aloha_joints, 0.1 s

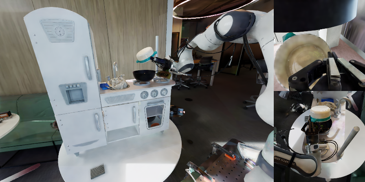R joints -28 32 8 -94 92 64 -123, 629 53 187, -1 94 35, -100 -1 0, 6. Camera 3 511 220, 83 -45 -32, -48 -87 -4
[-0.484, 0.558, 0.147, -1.644, 1.599, 1.123, -2.138, 0.07]

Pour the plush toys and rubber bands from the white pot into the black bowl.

[-0.464, 0.486, 0.125, -1.639, 1.521, 1.195, -2.112, 0.00]
